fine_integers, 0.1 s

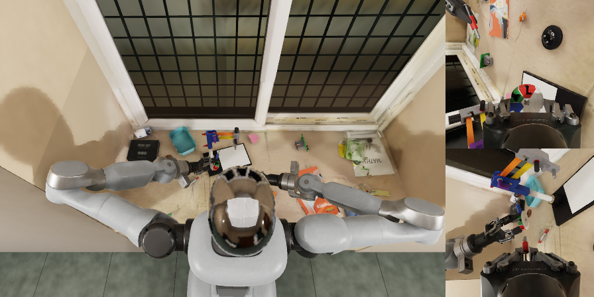R 322 -50 255, 33 85 -42, 6 -46 -89, 10. L 412 92 191, 42 -66 -63, -28 56 -78, 60. Camera -151 26 1309, 50 2 -86, 0 -100 -2
32187,-4955,25456,-20163,1442,-3805,1018,41176,9235,19108,-6422,25339,-11906,5983

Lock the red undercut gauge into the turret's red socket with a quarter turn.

30707,-1902,25108,-19989,3135,-3051,0,40597,8639,19058,-8493,24783,-12577,1847
